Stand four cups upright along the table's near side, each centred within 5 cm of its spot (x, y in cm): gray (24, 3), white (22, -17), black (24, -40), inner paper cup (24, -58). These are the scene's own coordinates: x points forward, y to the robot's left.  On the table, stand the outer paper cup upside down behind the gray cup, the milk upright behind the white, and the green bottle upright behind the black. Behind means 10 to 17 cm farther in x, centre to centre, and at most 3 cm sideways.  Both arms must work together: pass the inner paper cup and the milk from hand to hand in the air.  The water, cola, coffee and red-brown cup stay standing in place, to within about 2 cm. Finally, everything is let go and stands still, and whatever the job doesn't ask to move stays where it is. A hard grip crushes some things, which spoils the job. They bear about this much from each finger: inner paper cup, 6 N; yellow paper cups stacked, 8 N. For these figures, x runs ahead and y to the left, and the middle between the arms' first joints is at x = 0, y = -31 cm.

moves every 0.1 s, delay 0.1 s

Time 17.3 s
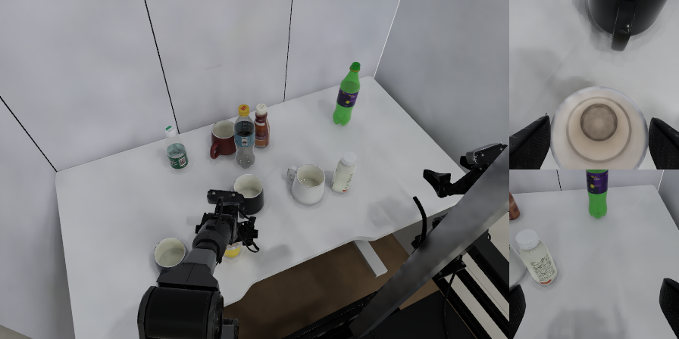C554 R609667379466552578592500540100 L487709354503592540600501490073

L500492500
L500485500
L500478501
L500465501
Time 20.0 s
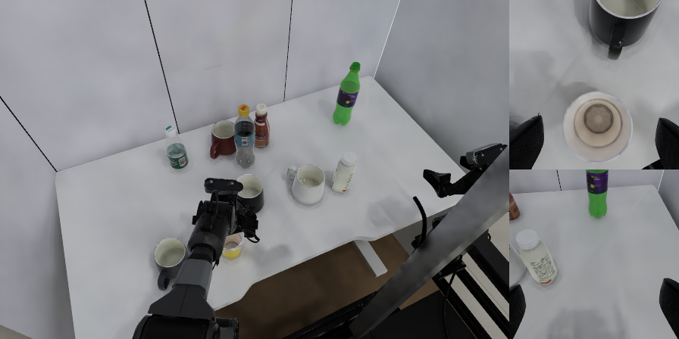C554 R609667379466552578592500540100 L487698353503591540600501491083

L498523501
L498520501
L498518500
L498516500
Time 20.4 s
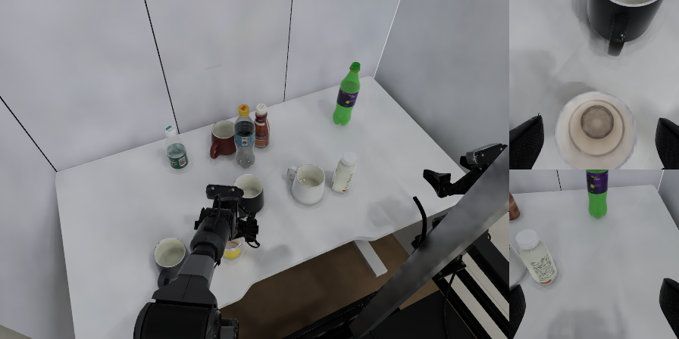C554 R609667379466552578592500540100 L488704354504591541600500491083

L498512500
L497512500
L497512499
L497514499
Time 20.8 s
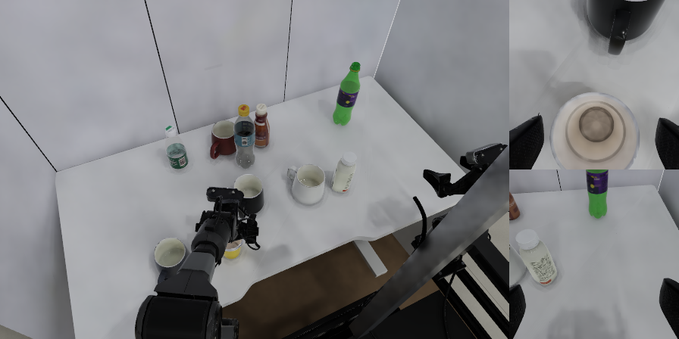C554 R609667379466552578592500540100 L488706354504591541600500491083

L497513499
L497511499
L497508499
L497506499
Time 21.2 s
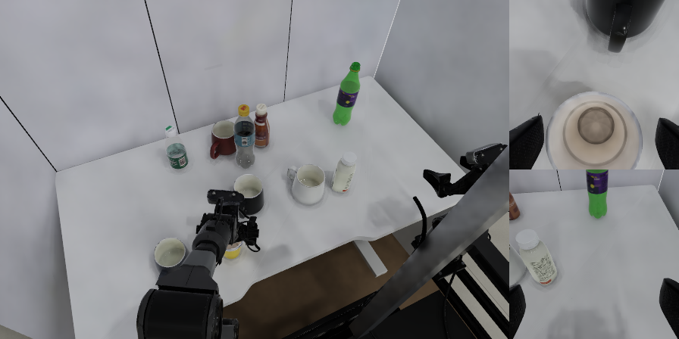C554 R609667379466552578592500540100 L488708354504591541600500491083

L497506498
L497506498
L497506498
L498504499
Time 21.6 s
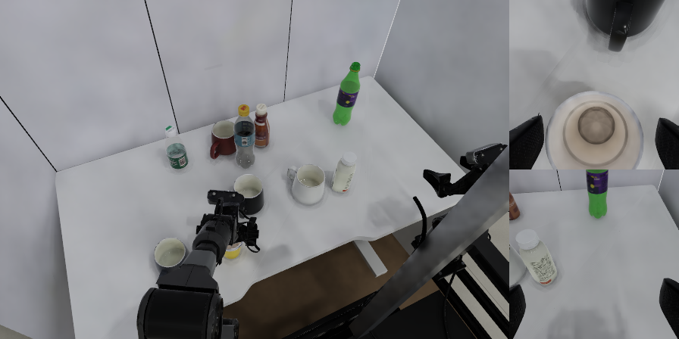C554 R609667379466552578592500540100 L488709353503591541600500491083

L499502500
hold
hold
hold
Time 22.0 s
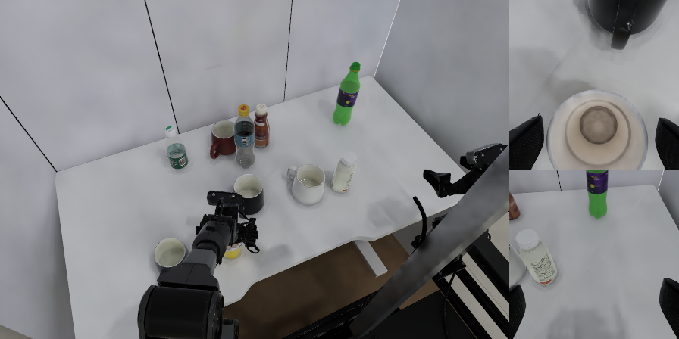C554 R609667379466552578592500540100 L487710353503591540600501491083

L500500500500500500487
L500500500500500500487
L500500500500500500493
hold
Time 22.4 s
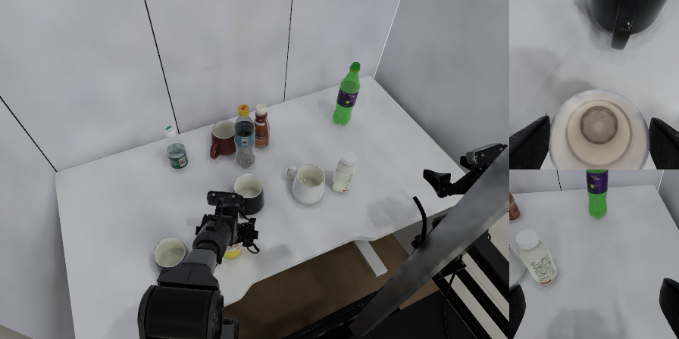C554 R609667379466552578592500540100 L487710353503591540600501491072

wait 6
L500496500
L500493500
L500485500
L500477500
L500464501
